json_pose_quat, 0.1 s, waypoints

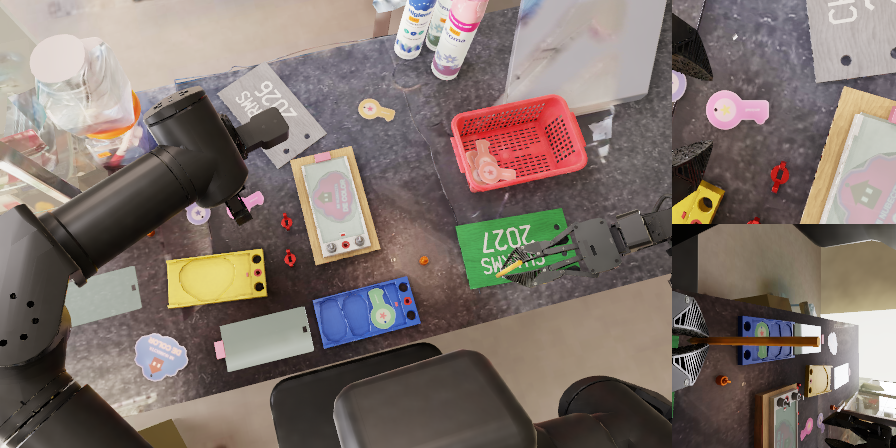R 229 -255 104, 1 87 -49, 100 -1 0, 6. L 482 167 51, 0 1 -100, -95 -30 0, 57. Camera 166 54 931, 25 -6 -97, -25 -97 0
{"right": {"position": [0.229, -0.255, 0.104], "rotation": [0.355, -0.612, -0.608, -0.360], "gripper": 0.006}, "left": {"position": [0.482, 0.167, 0.051], "rotation": [0.002, -0.805, 0.593, 0.002], "gripper": 0.057}}

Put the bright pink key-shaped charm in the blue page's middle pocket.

{"right": {"rotation": [0.355, -0.611, -0.610, -0.359], "gripper": 0.000}, "left": {"position": [0.482, 0.166, 0.031], "rotation": [0.001, -0.805, 0.593, 0.002], "gripper": 0.058}}
